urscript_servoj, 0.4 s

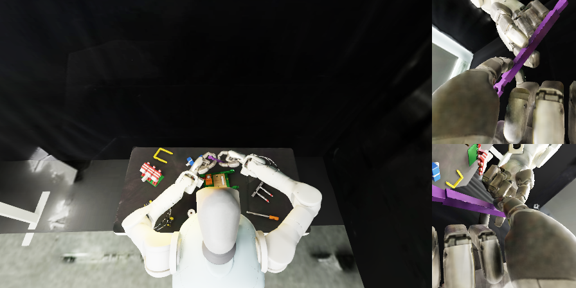R joints 85 -44 -11 85 -49 -1 11, 505 -22 238, -16 89 -42, -99 -12 11, 17, tips -35 -83 200, -30 -103 198, -18 -76 102, 2 -77 94, 20 -85 82. L joints 42 -39 30 92 -55 -19 11, 505 1 265, 15 -99 7, 98 14 -15, 10, tips -41 90 191, -41 108 192, -20 77 100, 0 79 94, 18 86 83. Camera -91 25 1366, 54 -2 -84, -2 -100 1
servoj([1.4905, -0.7763, -0.1890, 1.4880, -0.8471, -0.0244, 0.1857]) # right
rq_move(210) # right
set_thumb([-0.035, -0.083, 0.200]) # right
set_index([-0.030, -0.103, 0.198]) # right
set_middle([-0.018, -0.076, 0.102]) # right
set_ring([0.002, -0.077, 0.094]) # right
set_little([0.020, -0.085, 0.082]) # right
servoj([0.7402, -0.6761, 0.5263, 1.6129, -0.9528, -0.3245, 0.1846]) # left
rq_move(228) # left
set_thumb([-0.041, 0.090, 0.191]) # left
set_index([-0.041, 0.108, 0.192]) # left
set_middle([-0.020, 0.077, 0.100]) # left
set_ring([0.000, 0.079, 0.094]) # left
set_little([0.018, 0.086, 0.083]) # left

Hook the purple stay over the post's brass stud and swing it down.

servoj([1.4926, -0.7756, -0.1903, 1.4903, -0.8497, -0.0233, 0.1797]) # right
rq_move(255) # right
set_thumb([-0.033, -0.087, 0.197]) # right
set_index([-0.030, -0.101, 0.197]) # right
rq_move(255) # left
set_middle([-0.021, 0.077, 0.100]) # left
